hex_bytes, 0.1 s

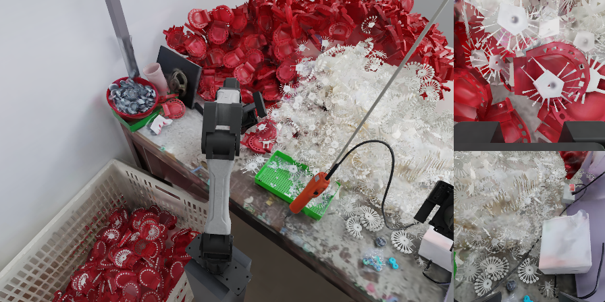R 497 643 297, 44 69 58, 80 0 -60, 74. L 56 835 776, 49 82 28, 18 22 -96, 20. Camera 1302, 0 78 63, 100 0 0

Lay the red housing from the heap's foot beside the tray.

800800800800800800000800800800800800800B9F
